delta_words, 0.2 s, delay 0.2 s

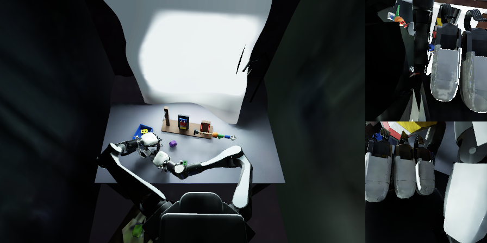R -109 1222 401, -26 92 -30, 74 0 -67, 19, tips 43 99 72, 45 53 77, 22 79 11, 36 77 -2, 48 77 -19. L -171 1224 500, 47 77 -43, 70 -3 71, 24, tips 19 -98 81, 21 -47 81, 16 -73 18, 32 -72 8, 49 -71 -4. Camera 1248, 0 86 51, 100 0 0

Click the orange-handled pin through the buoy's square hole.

R right 1 down 6 near 3 tipaway 2 cw 3 tipright 2 open 12t500501500i500499500 L right 0 close 14t500500500i500500500
